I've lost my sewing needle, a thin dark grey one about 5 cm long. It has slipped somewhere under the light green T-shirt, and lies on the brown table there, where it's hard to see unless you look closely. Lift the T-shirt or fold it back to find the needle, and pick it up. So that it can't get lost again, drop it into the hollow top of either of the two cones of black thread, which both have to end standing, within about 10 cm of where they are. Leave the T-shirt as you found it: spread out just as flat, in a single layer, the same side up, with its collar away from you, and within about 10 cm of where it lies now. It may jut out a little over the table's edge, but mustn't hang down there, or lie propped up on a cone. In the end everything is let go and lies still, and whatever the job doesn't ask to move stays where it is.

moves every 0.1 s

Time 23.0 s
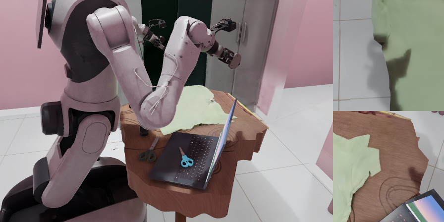C530 R566585496568559544554500416121e494597415 L502611629580558515516503401121e404609568

R490509508497496501460 L495502502
R480517515495491502460 L490505504
R483514513496493502460e505488486 L491505504
R483514512496493501460e508483483 L492504504500501500500e484497509
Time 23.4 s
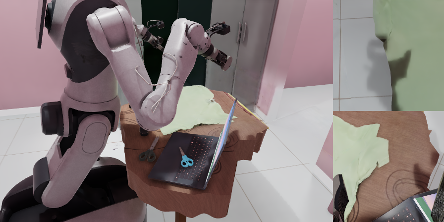C530 R561590501563562547561498421071e494595413 L499612630581557515516503401121e402609567

R480517514493491500460 L491504504e482496511
R474521518492489502474 L488507505
R484512512496494502490e509489494 L493505503
R485512512496494501500e511487493 L493504504499501501500
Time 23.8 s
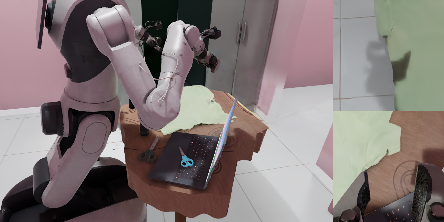C530 R553596506556567548569494428039e497592411 L496614631581557513514503401121e397608570

R481516514494491500500 L490505504
R475521519493489502500 L487506506e484496505
R484512512496493501500 L492505504e485496505
R485512513497493501500e511490500 L491506504
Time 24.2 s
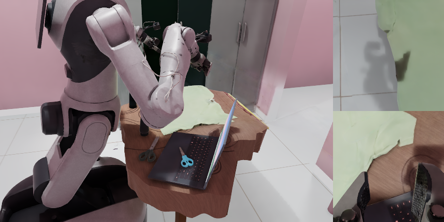C530 R545602512549572550577490438039e499590412 L493615633581558513514503401121e393607571

R480516516495492502500e514489502 L489506504500501500500
R477521517492490502500 L486507506
R476520518493489502500 L485507507500501500500
R475521520494489502500 L486507506e481493507
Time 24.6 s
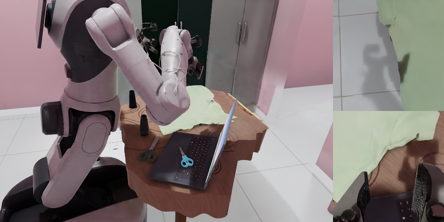C530 R536610519540577549586487450039e504589415 L488617635581557511512503401121e389606571

R475521520494490502500e512498515 L485508507499501501500e479492509
R484513513496494502500e513492507 L490507504
R486512512496494501500 L490505504
R482516515495492501500 L489505505
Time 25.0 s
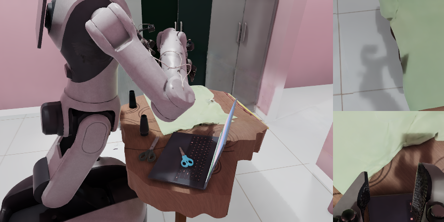C530 R529617524533582547591486460039e508588420 L484619636581558510510502401121e384604574

R474521519494489502500 L486507507500501500500e481491506
R485512512496493501500e512494511 L491505504e481490509
R485513512496494502500e515491513 L489507504
R483516515494492501500 L489507503
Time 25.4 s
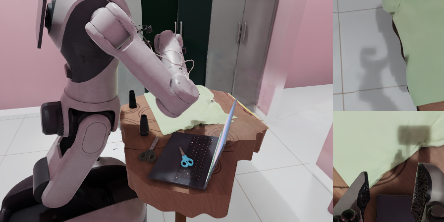C530 R521623530526586545595486472039e511588426 L480621638581558509509502400121e378601576

R476521519493489502500 L486507506499501501500
R484512513496493501500 L491504504e484489508
R485512513497494501500e511493516 L491504505e482488509
R480517516495492502500e513491522 L488507503
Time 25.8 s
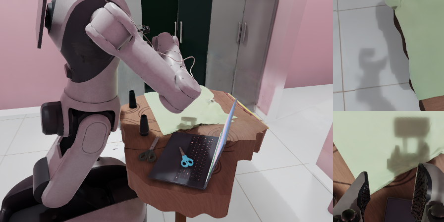C530 R513629536519589541598487483039e513588434 L477623639581558508508502400121e374598578

R477521518493489501500 L485509505500501500500
R486512512496493501500 L490505504e487490506
R485512512496494501500 L490505505e485487509
R481517516495492502500e509492526 L488507503499501502500
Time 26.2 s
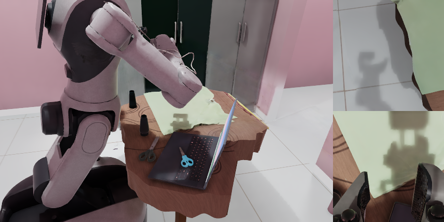C530 R508635540514592538599488493039e515588441 L473624641582557507508502400121e370595579

R474521520494489502500e510490533 L486509505499501501500
R488511512496493500500 L491505505
R485512512496493501500 L491505505e487486509
R480517516494492501500 L490504504500501500500e484483511
